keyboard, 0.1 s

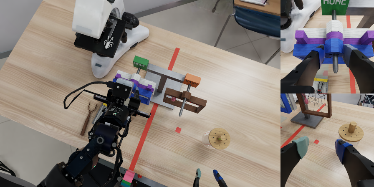R 196 649 -61, -3 25 97, 100 1 3, 42. L -26 613 186, 30 54 79, 94 -1 -35, 26. Camera 820, 0 96 26, 100 0 0

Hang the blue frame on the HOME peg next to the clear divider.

R> x1 L> a1 z19
